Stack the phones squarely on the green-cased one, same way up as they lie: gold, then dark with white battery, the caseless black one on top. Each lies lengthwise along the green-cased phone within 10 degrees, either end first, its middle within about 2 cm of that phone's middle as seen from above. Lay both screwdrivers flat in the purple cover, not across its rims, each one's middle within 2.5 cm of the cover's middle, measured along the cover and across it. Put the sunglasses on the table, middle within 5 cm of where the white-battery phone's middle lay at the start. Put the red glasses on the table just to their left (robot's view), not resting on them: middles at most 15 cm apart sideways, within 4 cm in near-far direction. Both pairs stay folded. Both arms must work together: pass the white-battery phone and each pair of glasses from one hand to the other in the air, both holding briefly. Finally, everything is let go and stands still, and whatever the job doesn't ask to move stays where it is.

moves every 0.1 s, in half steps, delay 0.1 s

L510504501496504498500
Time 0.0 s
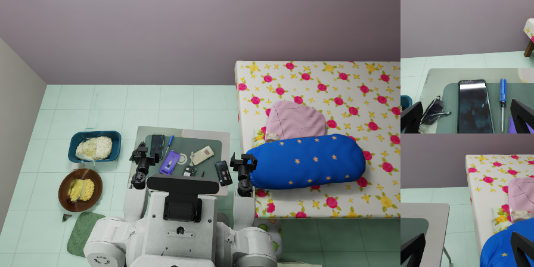C566 R560799352509536593600496492089e541789194 L432799360505537593600502494090e427789202

L518508499494506496500
L540514501486514499500
L556520500480522502500
L564522503478526504500
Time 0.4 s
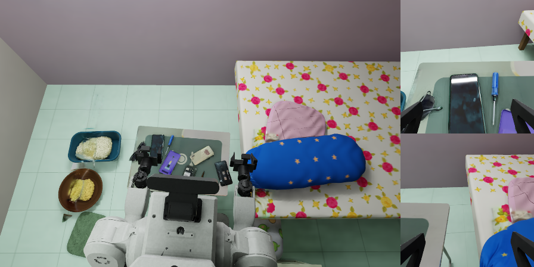C566 R560799352509536593600496492089e541789194 L438802360511544589599500488090e426789204

L561522505476526506500
L537512505486516505500
L538508505488516507500
L550520502481520509500
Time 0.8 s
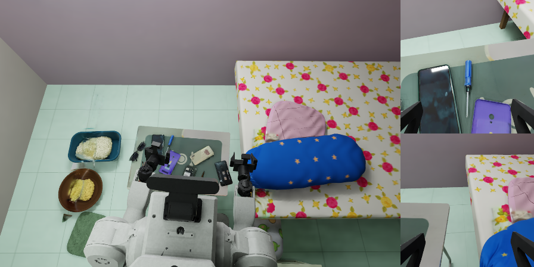C566 R560799352509536593600496492089e541789194 L450806361523556580596499473090e420792212

L542518499484518505500
L535508509488516505500
L544518505483520509500
L540518499486516507500e383488575
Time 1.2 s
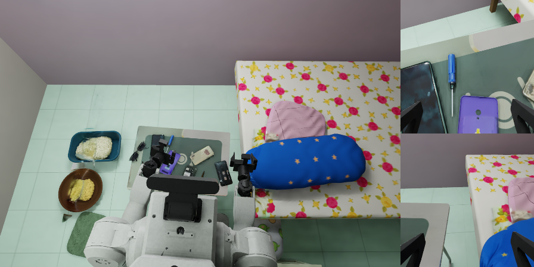C566 R560799352509536593600496492089e541789194 L459810361529567569592499462090e415793221

L535510507487516509500e300454636
L531518510483520517500e281432683
L534522499481522515500e310432667
L550532500475528520500e325420704
